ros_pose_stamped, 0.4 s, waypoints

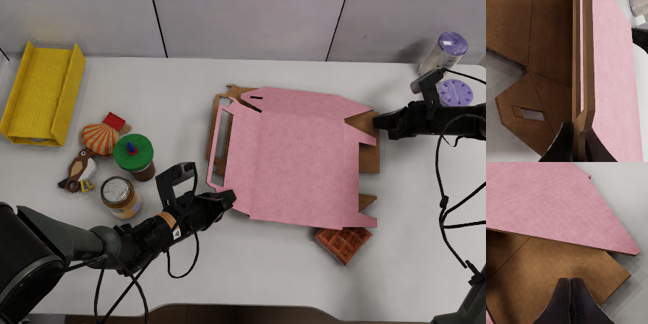R 475 -303 39, 34 70 -63, 63 -67 -39, 0. L 275 28 103, 56 -68 -47, -7 -61 79, 3. Camera 10 5 863, 40 -1 -91, 0 -100 1
right_pose: {position: {x: 0.4753, y: -0.3029, z: 0.0389}, orientation: {x: -0.865, y: -0.259, z: -0.293, w: 0.315}}
right_gripper: {position: 0.0000}
left_pose: {position: {x: 0.2745, y: 0.0278, z: 0.1030}, orientation: {x: 0.852, y: 0.102, z: 0.278, w: 0.432}}
left_gripper: {position: 0.0025}

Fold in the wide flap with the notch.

right_pose: {position: {x: 0.4771, y: -0.3020, z: 0.0210}, orientation: {x: -0.866, y: -0.260, z: -0.294, w: 0.308}}
left_pose: {position: {x: 0.2762, y: 0.0285, z: 0.1000}, orientation: {x: 0.852, y: 0.102, z: 0.282, w: 0.430}}
left_gripper: {position: 0.0000}
